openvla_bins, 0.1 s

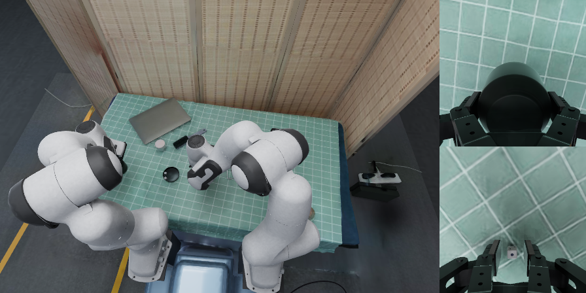R -99 142 1232, -2 50 87, 70 63 -34, 26. L -491 90 1160, -2 49 87, -7 87 -49, 67. Camera 1171, 2 -49 -87

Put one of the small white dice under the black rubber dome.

128 124 121 128 128 128 77 137 129 128 128 128 128 83
